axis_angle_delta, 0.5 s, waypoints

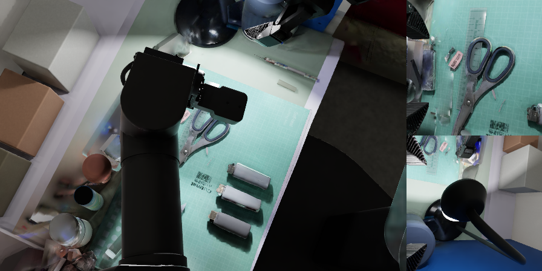R 272 -243 200, 57 4 -82, 12 -99 4, 105. L 365 -40 53, 13 2 -99, -15 99 0, 89. Camera 197 142 878, 9 -21 -97, -91 -40 0

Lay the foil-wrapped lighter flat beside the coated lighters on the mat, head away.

left position: 0.5 0.0 -3.9; gripper: 8.8
